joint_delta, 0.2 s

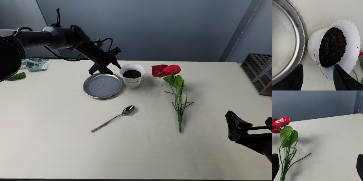R joints 1 3 -2 13 22 -5, 178 -303 195, 96 -7 -27, -11 -99 -11, 100. L joints -5 124 -96 -38 46 -10, 488 88 118, 31 -50 -81, 22 -79 58, 41. Camera -12 -2 487, 70 -1 -71, 0 -100 2

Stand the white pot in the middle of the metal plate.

R538656382559519492490 L478556465493466499490
